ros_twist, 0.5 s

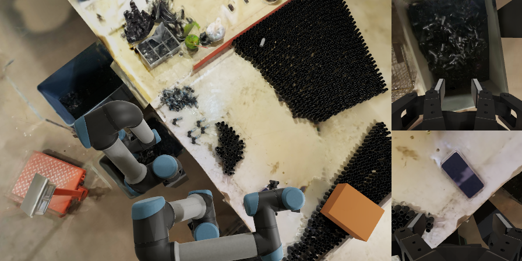R 324 -190 306, -2 -1 -100, -65 -76 2, 85. L -127 473 -107, 0 1 -100, -3 -100 -1, 36. Camera 65 11 1457, 13 20 -97, 85 -53 0

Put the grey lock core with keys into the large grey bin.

right_twist: {linear: {x: 0.000, y: 0.000, z: 0.000}, angular: {x: 0.00, y: 0.00, z: 0.00}}
right_gripper: {position: 0.085}
left_twist: {linear: {x: 0.163, y: 0.061, z: 0.165}, angular: {x: -0.01, y: 0.00, z: 0.04}}
left_gripper: {position: 0.036}
